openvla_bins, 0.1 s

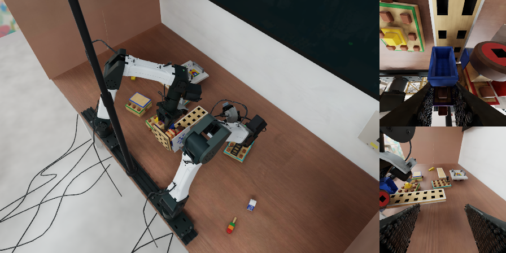R 127 -42 1172, -54 -51 67, 83 -46 31, 83. L -109 -8 1156, -30 79 53, 68 57 -46, 31. Camera 1070, 0 -59 -81

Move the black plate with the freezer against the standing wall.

128 128 128 128 128 128 233 128 133 130 128 126 127 0
